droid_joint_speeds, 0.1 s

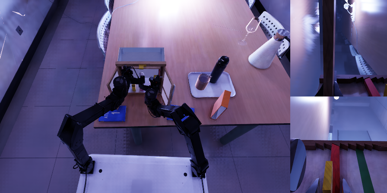R joints 38 123 70 57 53 -93, 509 -83 159, 97 -26 0, 0 -1 100, 24. L joints -32 101 72 31 -22 92, 496 78 281, 99 -16 0, 0 1 -100, 7. Camera -100 -38 962, 51 3 -86, 3 -100 -2

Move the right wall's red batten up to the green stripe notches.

[0.00, 0.00, 0.00, 0.00, 0.00, 0.00, 0.73, 0.00, 0.00, 0.00, 0.00, 0.00, 0.00, 1.00]
